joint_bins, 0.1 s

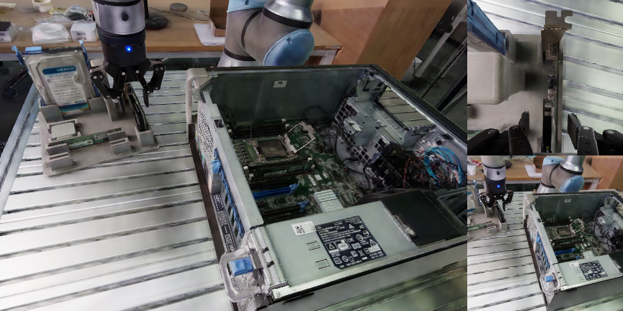R joints 14 -96 137 -132 -96 -88, 192 -312 71, -9 -2 -100, -23 97 0, 48. Camera 685 -276 415, -64 28 -72, 28 95 13

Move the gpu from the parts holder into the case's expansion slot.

128 128 128 128 128 128 24
